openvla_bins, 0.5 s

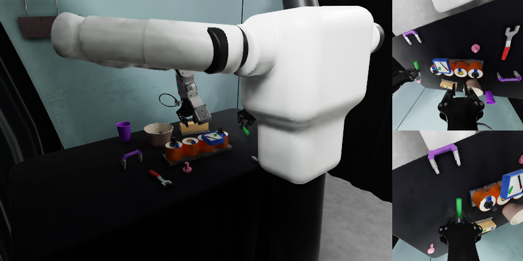R 209 -14 1179, -21 88 42, -95 -8 -32, 14. L -21 -33 996, 7 66 75, -90 37 -24, 28. Camera 525, -1 -92 -39

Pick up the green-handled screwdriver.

114 119 121 128 148 173 0 154 91 142 173 143 113 103
